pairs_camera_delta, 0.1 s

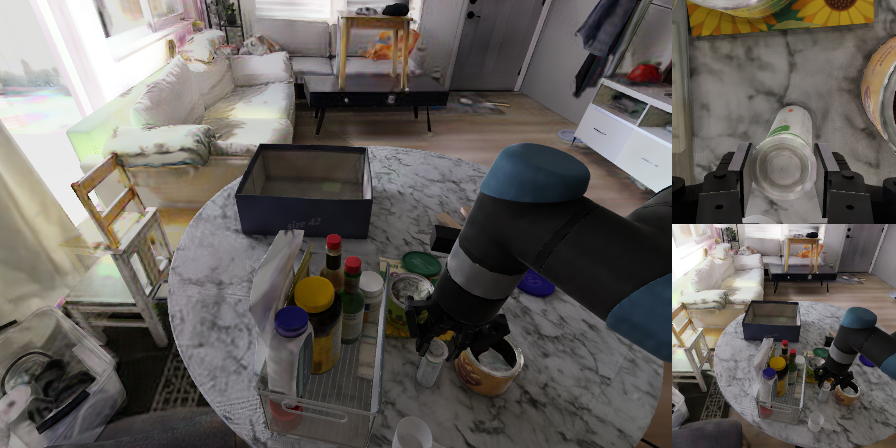R 146 176 473, -11 77 63, 98 18 -5, 31. Camera 518, 3 -79 -62

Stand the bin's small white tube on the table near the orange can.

position x=+0 y=+0 z=+0 rotation rx=+0.0 ry=+0.0 rz=-0.1 grip=+18
